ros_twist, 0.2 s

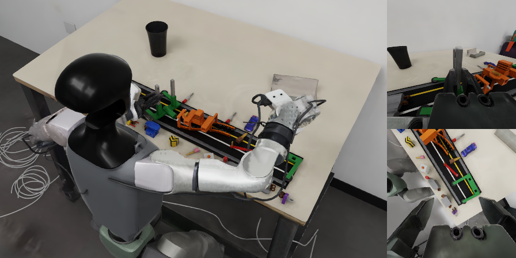R 316 -258 171, 20 36 -91, 86 -51 -1, 86. L 329 139 103, 96 -27 0, -27 -96 0, 10. Camera -354 -464 923, 56 39 -73, 57 -82 0

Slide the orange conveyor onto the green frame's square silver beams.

right_twist: {linear: {x: 0.000, y: 0.000, z: 0.000}, angular: {x: 0.00, y: 0.00, z: 0.00}}
right_gripper: {position: 0.086}
left_twist: {linear: {x: 0.000, y: 0.002, z: -0.029}, angular: {x: -0.01, y: 0.01, z: 0.01}}
left_gripper: {position: 0.000}
